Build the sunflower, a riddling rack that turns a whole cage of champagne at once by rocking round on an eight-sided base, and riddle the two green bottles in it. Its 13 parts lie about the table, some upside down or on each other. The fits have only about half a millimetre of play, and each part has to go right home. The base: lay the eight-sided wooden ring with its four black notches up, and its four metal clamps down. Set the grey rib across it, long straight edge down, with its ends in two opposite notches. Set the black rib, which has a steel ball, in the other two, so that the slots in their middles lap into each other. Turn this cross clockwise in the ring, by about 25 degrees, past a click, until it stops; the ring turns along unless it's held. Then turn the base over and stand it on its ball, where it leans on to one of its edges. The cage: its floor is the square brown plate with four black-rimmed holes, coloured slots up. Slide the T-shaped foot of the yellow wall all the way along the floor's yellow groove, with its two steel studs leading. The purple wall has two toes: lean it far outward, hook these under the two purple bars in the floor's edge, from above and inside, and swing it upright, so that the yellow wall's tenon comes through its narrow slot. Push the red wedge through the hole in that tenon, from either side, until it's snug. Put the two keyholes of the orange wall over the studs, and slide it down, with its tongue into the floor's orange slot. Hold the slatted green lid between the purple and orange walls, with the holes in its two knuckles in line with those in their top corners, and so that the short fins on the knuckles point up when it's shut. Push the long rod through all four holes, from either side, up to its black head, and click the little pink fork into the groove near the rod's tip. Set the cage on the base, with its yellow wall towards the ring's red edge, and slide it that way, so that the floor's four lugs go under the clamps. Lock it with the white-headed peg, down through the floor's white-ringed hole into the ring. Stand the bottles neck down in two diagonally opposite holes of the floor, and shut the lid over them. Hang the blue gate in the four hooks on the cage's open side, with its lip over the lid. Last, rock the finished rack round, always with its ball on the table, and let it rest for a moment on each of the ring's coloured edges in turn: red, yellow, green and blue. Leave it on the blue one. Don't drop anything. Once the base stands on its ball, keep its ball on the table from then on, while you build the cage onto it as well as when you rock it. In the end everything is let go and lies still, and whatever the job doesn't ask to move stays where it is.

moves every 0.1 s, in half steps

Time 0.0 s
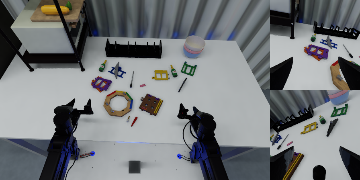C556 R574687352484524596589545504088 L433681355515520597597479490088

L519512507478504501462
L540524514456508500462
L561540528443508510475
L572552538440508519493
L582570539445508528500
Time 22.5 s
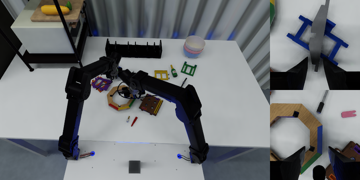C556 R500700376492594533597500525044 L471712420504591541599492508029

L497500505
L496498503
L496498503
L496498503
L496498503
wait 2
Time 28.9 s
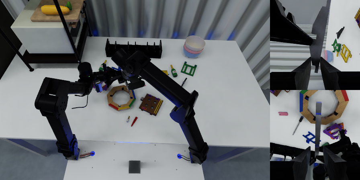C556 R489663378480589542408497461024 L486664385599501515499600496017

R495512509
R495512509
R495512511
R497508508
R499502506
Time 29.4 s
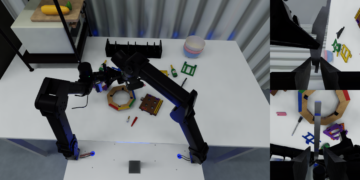C556 R488665379479588542408497461024 L486664385599501515499600496017

R501502504
R501502504
hold
hold
hold
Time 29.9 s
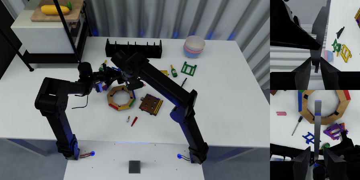C556 R488666379480588543408497462024 L486664385599501515499600495017

hold
R502500502500502502476
R500498500500502502476
R500498500500500502489
R500498500500500500493
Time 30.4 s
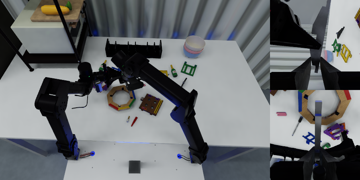C556 R488666380480588543407497462008 L486664385599501515499600496017

R500498500500500500493
R500498500500500500493
hold
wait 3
L500502498500500500514
L500502498500500500513
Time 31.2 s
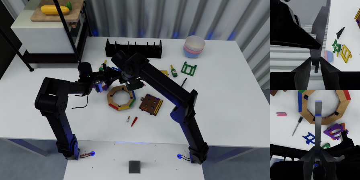C556 R488666379480588543407497462008 L486664385599501514499600495023

L500500500500500500511
hold
hold
hold
hold
L475500497
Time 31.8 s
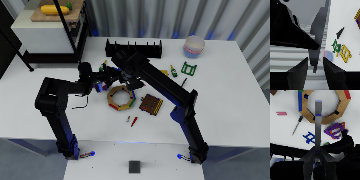C556 R488665380480588543407497462008 L486665385599501515499600495029

L452500493
L441482498494488501500
L446462506488478500500
R494522503496510499493 L448440519474452500500
R487544506492520499493 L446432530462432499500
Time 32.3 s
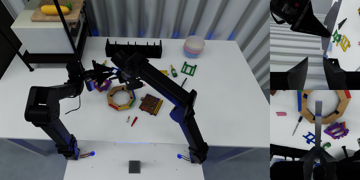C556 R488667380481588543406496465008 L473656387594504534501599487029

R481586509485538496493 L432438520455418498500
R477612505481550495493 L418456508451414499500
R482618503483554494493 L400480478454412501500
R488612498485552494493 L389494457456412502500
R493582497491540495493 L383510432460416504500
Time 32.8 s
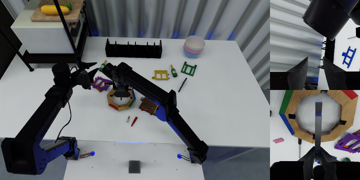C556 R483692382499593536400499500008 L453646382553523582517591463029

R497564496493530497493 L381522418462418505500
R501544496498516498493 L392528410471430506500
R500536498500508500493 L403530411475438508500
R498520498 L429522429484456504500
R494500499 L448518447488468504500
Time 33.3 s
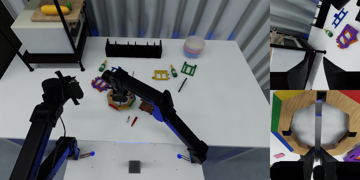C556 R483703382504594534401501510008 L431651364509542590531585458029

R496492499 L476506473496484501500
R497494496 L490498489500494500500
R497494496 L500492498
R497494496 L502490500
R499496496 L502490500
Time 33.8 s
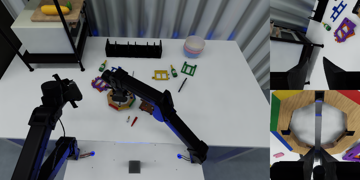C556 R483702382503594535401500510008 L429652361504544590533584457029

L502490500
L502492502
L502494502
L500496502
hold
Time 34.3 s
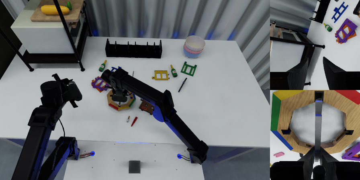C556 R483701382503594535401500510008 L429651361504543590533585458029

hold
hold
hold
R498506498498500498493
R497510494
R497516494
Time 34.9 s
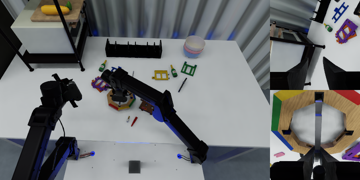C556 R483702381504594534401501510008 L429651361504543590533585459029

R497522496
R496512501
R494504503
R494498503
R496496503
R496496503
R496498503
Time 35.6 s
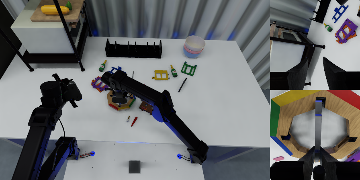C556 R483705381505594534401502510008 L429651361504543590533585459029

R496498503
hold
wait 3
R500504500
R500508498
R500514498
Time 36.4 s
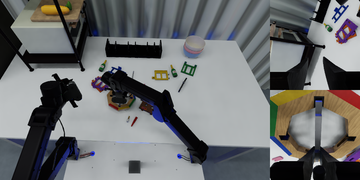C556 R483705381504594534401501510008 L429651361504543590533585459029

R500516498
R500510498
R500506498
R500504498
R500504498
R500504498
R500504498
R500504500
R500504500
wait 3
R500500500
R500498500
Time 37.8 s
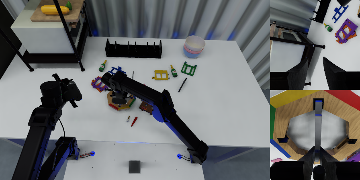C556 R482706381504594534401501510008 L429651362504543590533585458029

R501498496
R501498494
R499502494
R500500498
hold
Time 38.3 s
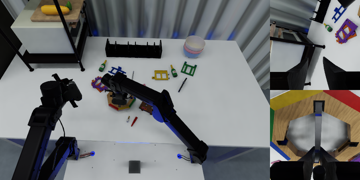C556 R483708380505594534401501510008 L429651362504543590533585458029

R500494500
R498492498
R498492498
R500492498
R500492500
R500492500
R500496500
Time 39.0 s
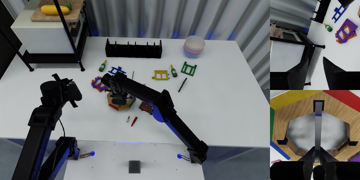C556 R483707380504594534401501510008 L429651362504543590533585458029

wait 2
R500504500
R500510498502500500493
R500510500
R500514500
R500514500
R498512500
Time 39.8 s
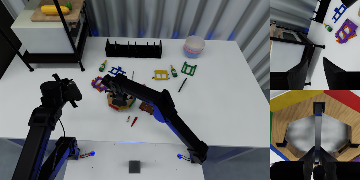C556 R483709380504594535401500510008 L429651362504543590533585458029

R498510500
R500510500
R500510500
R500510500
R500510500
R500508500
R500508500
R500508500
R500506500
R500506500
R500506500
R500504500
R500504500
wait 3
R500500500500500500516
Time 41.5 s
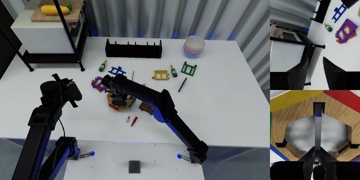C556 R483709380504593535401501510009 L429651362504543590533585458029

R500498500500500500516
R502496500498500500513
R502480500
R501458494
R500442488
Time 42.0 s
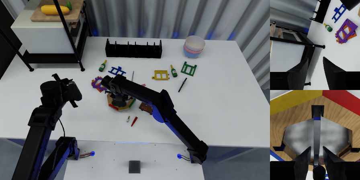C556 R482710379505594534401501511022 L429651362504543590533585458029

R511430490503512506528
R520424497505524509528
R542434528511554521516
R564452552514578528500
R582466567517594536500
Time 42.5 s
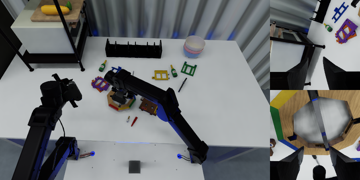C556 R490702383506593536411489544049 L429651362504543590533585458029

R585472569520598540500
R582470563522598541500
R581470557522598543500
R588472550522598543500
R592472548525598545500
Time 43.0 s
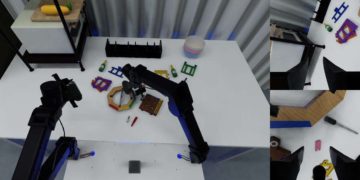C556 R512703394511591541472463589049 L429651362504543590533585458029

R591472542527596545500
R592474537529596544500
R593474531531596546500
R597474529533596546500
R598474522533596546500
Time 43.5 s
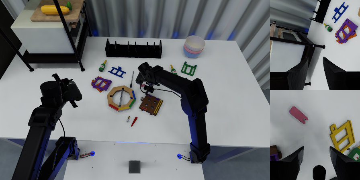C556 R534704399517587546549452573049 L429651362504543590533585458029

R598476518535596546500
R599478512537596547500
R600478508539594547500
R599478502541594547500
R599478498543594544500
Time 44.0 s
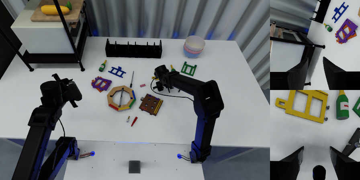C556 R558706398525583550594467508049 L429651362504543590533585458029

R596478490544592542500
R597478486544590542500
R577478489539572535500
R558476496534556525500
R529472504522530513500
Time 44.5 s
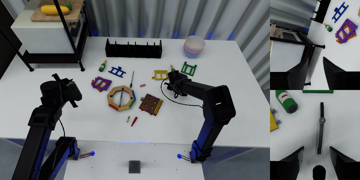C556 R574708393532579551587496451049 L429651362504543590533585458029

R515470508515514504500
R509470509510506499500
R509472509510504497500
R509472509510504497500
R509472509510504497500
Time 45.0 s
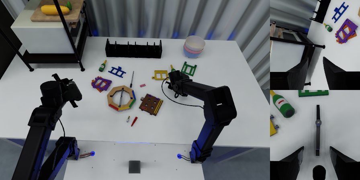C556 R575706393533578553585499448049 L429651362504543590533585458029

R505480507506502497500
R503488506
R503492504
R502496500
hold
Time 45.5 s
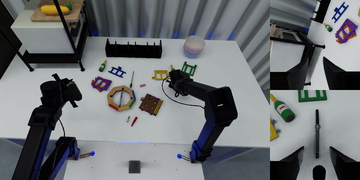C556 R576704394534577554585499447049 L429651362504543590533585458029

hold
hold
R503508506500500500474
R508516511500500500474
R510522517502500502484
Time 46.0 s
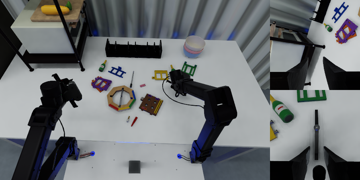C556 R577705395535576554585499447025 L429651362504543590533585458029

R508524517
R506522517
R504524512
R503522510
R499514506
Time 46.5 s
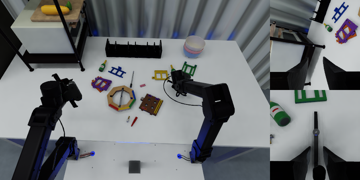C556 R579709398535576555584499446024 L429651362504543590533585458029

R499514506
R499516508
R501520510
R499516508
R497508507
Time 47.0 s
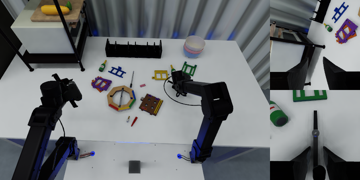C556 R580712399535576554584499447024 L429651362504543590533585458029

R495504505
R497504505
R496506503
R496506503
R496504501
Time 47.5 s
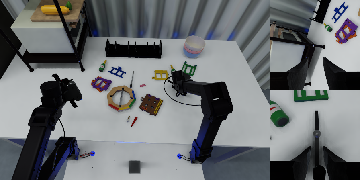C556 R580712400534576555585500447024 L429651362504543590533585458029

hold
hold
R500502500500500500476
R500502500500500500476
R500502498500500500489
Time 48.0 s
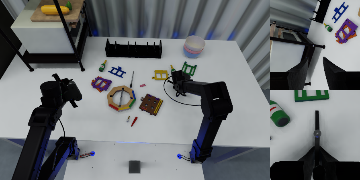C556 R580712400534576555585500447008 L429651362504543590533585458029

R500500498500500498494
R500500498500500498494
R500500498498500498494
hold
hold
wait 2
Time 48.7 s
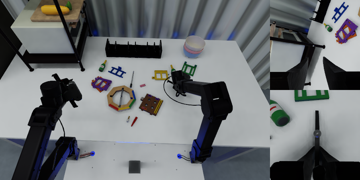C556 R580712400534576555585500447008 L429651362504543590533585458029

R498478500500498500493
R494456503500496500493
R471434506496482501493
R449422511494470503493
R400446510486442504493
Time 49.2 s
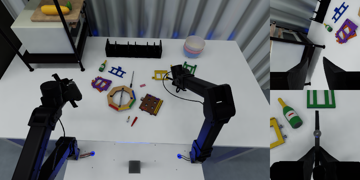C556 R573701401527578556591498459008 L429651362504543590533585458029

R364474507480420503493
R338490497480404503493 L516508516489506495514
R337494489484402502493 L533518534479514491514
R341490478490402501493 L560542556461524481509
R342488470494402503493 L578558568450530475500
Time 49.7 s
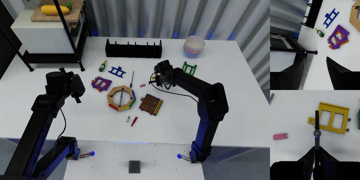C556 R538698399487586549596498529008 L436656370516557581533574441043

R342484458499400506493 L589574570443530470500
R345482449501400510493 L590580566441530466500
R350478437504400512493 L587590558441526466500
R352476428508400515493 L586596550441524466500
R363478418510404517493 L584604539441520466500
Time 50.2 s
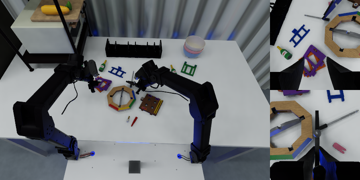C556 R504695386451583526549502587008 L455677386546578542531530410043

R371482415511408521493 L581606531441516466500
R408508436508432517493 L573604518443512470500
R441530456506454515493 L566598511448510473500
R473540482503478510493 L551574501459508480500
R485538494501490508493 L536554497469506484500
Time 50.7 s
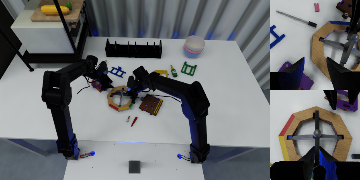C556 R490701375439579508512500599008 L469699392563577508526489404043

R488518498501496508493 L521526493482504488500
R490502497501496506493 L511510492491502493500
R495500497 L507502491493500497500
R497500496 L505502491
R497500496 L505502491
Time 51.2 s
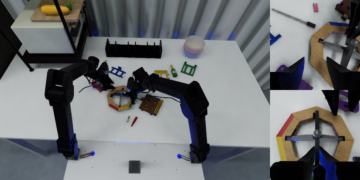C556 R489702375437577508511499599008 L470701392565576504525484405043

R497500496 L505502491
R497500496 L503502493
R497500496 L501502496
R497500496
hold
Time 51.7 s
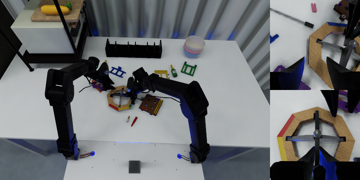C556 R488702375437577507510499599008 L471701391566575503525482405043

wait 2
L512512502
L523520505
L523520505
R498496502 L517518506
R500498502 L513516506
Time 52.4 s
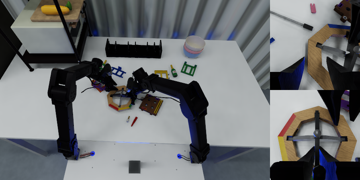C556 R488703374437577506510500600008 L475705391566575502524481405043

R500498502 L513516504
R498496502 L511514505
R498498502 L507514505
L507516505
L507516505
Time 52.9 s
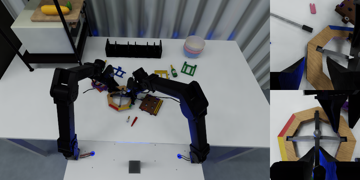C556 R488703374437577506510500600008 L478707392567575502524481405043

L505512503
L499508504
L497504505
L497504505
L497504505
L497504505
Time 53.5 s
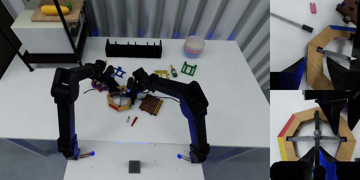C556 R488703374437577507510500600008 L479708392566575502524481405043

L496502503
hold
hold
R500494500500500502493 L500500500500500500460
R498490500 L500500500500500500460
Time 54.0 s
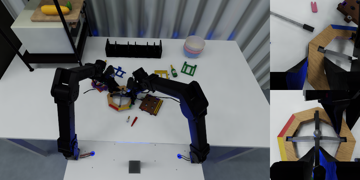C556 R488703374437577507510500600008 L478708392566575503525482405031

R498492500 L500500500500502500470
R500494500 L500500500500502500470
R498494500 L500500500500500500470
R498494500
R500492500
R500494500
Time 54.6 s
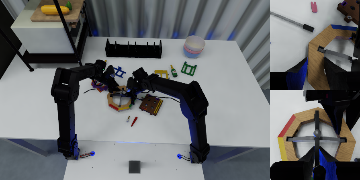C556 R488702374436577507510500600008 L479708392566575502524482405031

R500494500
hold
hold
hold
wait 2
R500498500499500494493
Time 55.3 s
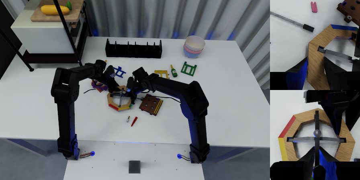C556 R488701374436577506510500600008 L479708392566575503524482405031

R502498500498500486493
R502502500497500480493
R505514495497500478493
R507522495498500484493
R506524497499500492493
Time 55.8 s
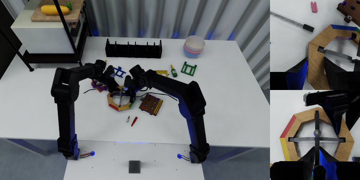C556 R488700374443582505510501599008 L479708392566575503524482405031

R504524501
R502524502
R502522502
R502518502
R502514502
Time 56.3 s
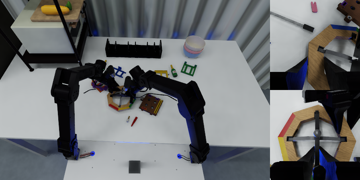C556 R488702374444582505510501599008 L479708392566575503524482405031

R504514499
R504514499
R502510502
R500504502
hold
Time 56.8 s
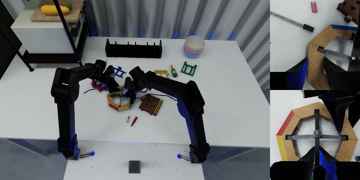C556 R488704374445583505510501599008 L479708392566575503524482405031

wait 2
R496500501
R492500499
R490502499
R490502499501500504493
R494506501501500508493
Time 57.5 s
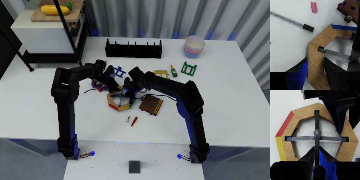C556 R487704374445583506510500600008 L479708392566575503524482405031

R496508501501500510493
R496506501500500512493
R496504499500500514493
R498502498500500516493
R498502500500500514493
